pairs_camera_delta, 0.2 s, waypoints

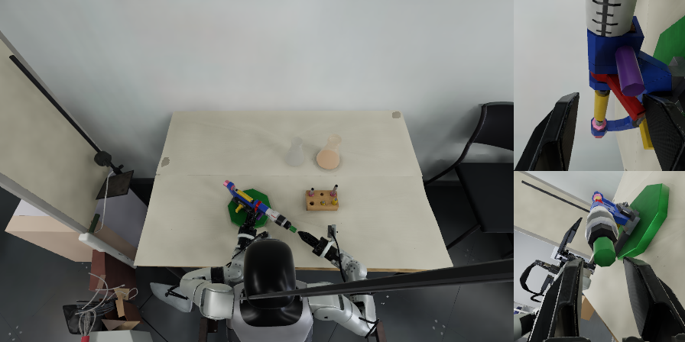R 158 223 979, -81 -50 32, 26 18 95, 29. L -15 159 1025, 23 -79 57, -1 59 81, 47. Camera 1053, -3 -53 -85

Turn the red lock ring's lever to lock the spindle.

R: grip=+1 | L: position x=-3 y=-7 z=-12 rotation rx=-6.6 ry=-4.6 rz=+2.4 grip=+2
